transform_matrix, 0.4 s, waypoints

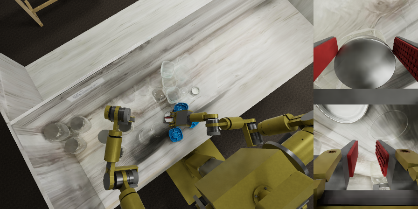R 423 49 93, 38 47 -80, -73 68 5, 26. L 569 267 115, 0 -5 -100, -59 -81 4, 75. Camera 333 186 1257, 18 -12 -98, -57 -82 0
right matrix: -0.564 -0.732 0.381 0.423 -0.564 0.679 0.471 0.049 -0.603 0.051 -0.796 0.093; gripper: 0.026
left matrix: 0.809 -0.588 -0.003 0.569 -0.587 -0.808 -0.048 0.267 0.026 0.041 -0.999 0.115; gripper: 0.075

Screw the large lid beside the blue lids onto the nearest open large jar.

right matrix: -0.674 -0.657 0.338 0.413 -0.563 0.753 0.342 0.041 -0.479 0.040 -0.877 0.092; gripper: 0.027
left matrix: 0.809 -0.588 -0.003 0.574 -0.588 -0.808 -0.048 0.263 0.026 0.041 -0.999 0.128; gripper: 0.083
